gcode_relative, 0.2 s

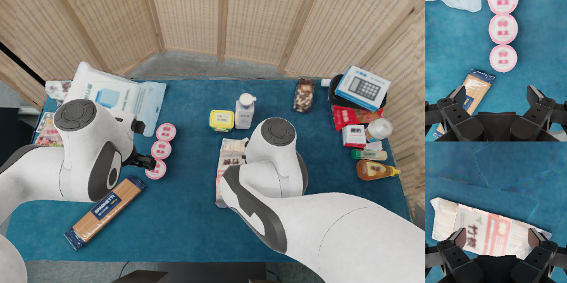R 452 -121 106, 2 2 -100, -97 -24 -2, 85. L 420 234 192, 2 0 -100, -14 -99 0, 85. Camera 243 -10 879, 36 3 -93, 7 -100 0

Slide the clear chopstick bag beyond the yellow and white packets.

T1 G91 G1 X6.9 Y9.3 Z-3.1 A-0.2 B0.1 C-2.4 S84.6
T2 G91 G1 X-13.9 Y4.1 Z8.3 A0.0 B0.0 C0.0 S85.0
